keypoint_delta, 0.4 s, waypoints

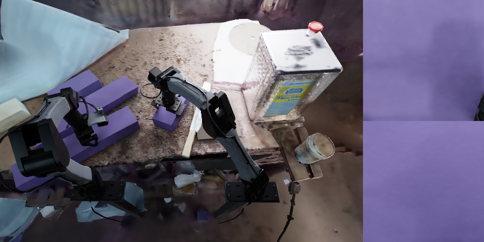R -65 833 524, -6 100 1, 91 6 -41, 97. L -396 816 389, 7 100 -5, 54 -8 -84, 90. Camera 885, 0 87 49, 100 1 0

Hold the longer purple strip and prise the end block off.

R507479496509507499517494495 L531498567487502532523499462
